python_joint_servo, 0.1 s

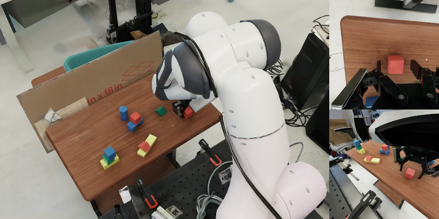R joints -2 34 -13 -126 18 160 -37, 514 -157 28, 0 -1 -100, -14 99 -1, 64. Camera -125 345 1146, 50 -31 -81, -53 -85 0
arm.servo_j([-0.031, 0.597, -0.228, -2.208, 0.317, 2.788, -0.648])
arm.gripper.move(0.064)

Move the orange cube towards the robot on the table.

arm.servo_j([-0.057, 0.612, -0.205, -2.193, 0.320, 2.794, -0.665])
arm.gripper.move(0.024)
